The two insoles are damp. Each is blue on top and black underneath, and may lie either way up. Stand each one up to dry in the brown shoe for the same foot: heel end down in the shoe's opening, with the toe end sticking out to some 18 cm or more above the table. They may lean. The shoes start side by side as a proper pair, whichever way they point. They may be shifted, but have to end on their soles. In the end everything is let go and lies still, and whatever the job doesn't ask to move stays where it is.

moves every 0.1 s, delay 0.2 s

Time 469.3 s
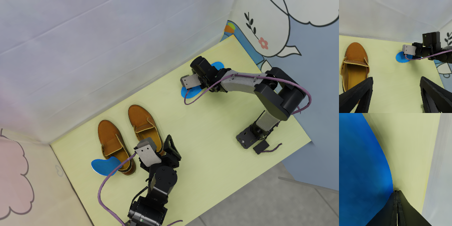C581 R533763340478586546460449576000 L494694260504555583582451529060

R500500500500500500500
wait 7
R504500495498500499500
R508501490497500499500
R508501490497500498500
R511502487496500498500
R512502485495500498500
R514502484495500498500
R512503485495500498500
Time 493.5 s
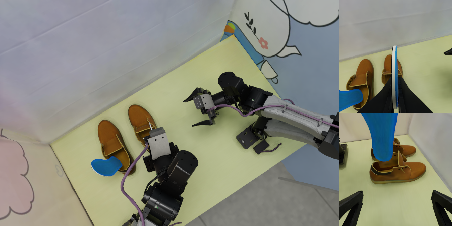C581 R519715284414540470468502595089 L489688262471562573594506533004

L498531496504498503497
L501531502504497501497
L506525506505498499497
L509518508505498498497
L508515508505498498497
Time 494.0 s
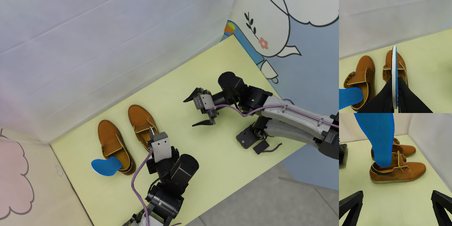C581 R519715284414540470468502595089 L489701260469561573594511531004

L506510506504497499497
L503510504503498499497
L502509502502498500497
L500511501
L500511501
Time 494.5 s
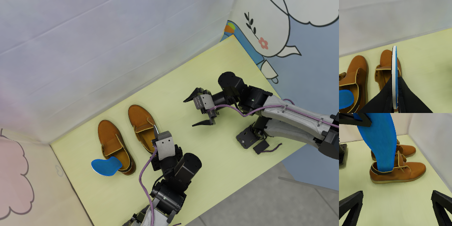C581 R519715284414540470468502595089 L492706262470559575595509531004

L500511501
L500511501
L500510500
L500507500
L500504500
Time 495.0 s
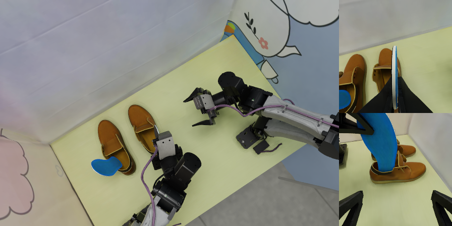C581 R519715284414540470468502595089 L492710262470559575595509531004

L499502500
L499502499
L498503499
L498503499
L498503499
